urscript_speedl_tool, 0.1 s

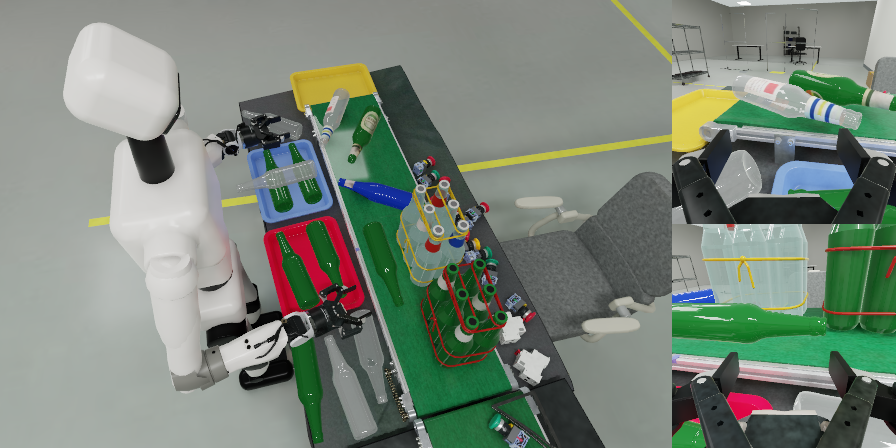R 78 1112 474, 88 10 47, 47 6 -88, 83. L -174 1085 1117, 91 4 42, 42 -1 -91, 88. Camera 1215, 0 84 55, 100 0 0

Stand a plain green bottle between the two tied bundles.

speedl(in_tool([0.070, -0.062, 0.052, 0.55, -0.75, -0.76]), a=5) # right
rq_move(18) # right
speedl(in_tool([0.000, 0.000, 0.000, 0.00, 0.00, 0.00]), a=5) # left
rq_move(0) # left
